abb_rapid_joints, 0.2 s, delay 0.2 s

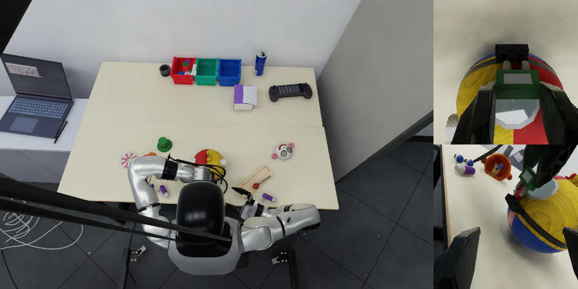R joints -43 -73 105 -5 -12 -47 -51, 172 -78 85, 45 89 -2, 73 -36 58, 64. L joints -110 43 -95 -31 7 9 -69, 231 21 115, 26 0 -97, 5 100 1, 31. Camera -110 -47 1058, 47 3 -88, 2 -100 -2
T_ROB_R: MoveAbsJ [-43.2,-73.0,105.1,-5.3,-11.7,-47.4,-50.6], vmax, fine, tool0;
T_ROB_R: g_MoveTo 63.7;
T_ROB_L: MoveAbsJ [-110.3,42.5,-95.4,-30.7,6.5,8.8,-68.7], vmax, fine, tool0;
T_ROB_L: g_MoveTo 31.5;

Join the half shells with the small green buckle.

T_ROB_L: MoveAbsJ [-108.8,40.8,-96.4,-28.8,7.6,9.1,-67.8], vmax, fine, tool0;
T_ROB_L: g_MoveTo 0.0;
